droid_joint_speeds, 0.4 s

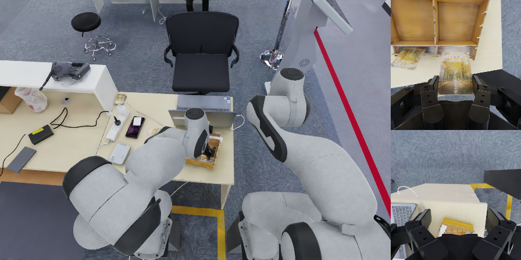R joints 0 -41 0 -153 -1 114 45, 338 -249 339, 4 -1 -100, -100 0 -4, 85. L joints -2 -25 -39 -162 -32 139 -48, 277 22 178, -4 -9 -100, -19 -98 9, 50. Camera -185 17 1130, 54 4 -84, 4 -100 -2

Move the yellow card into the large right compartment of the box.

[0.00, 0.00, 0.00, 0.00, 0.00, 0.00, 0.00, 0.00, 0.11, -0.15, 0.25, -0.01, 0.24, -0.19, 0.53, 0.88]
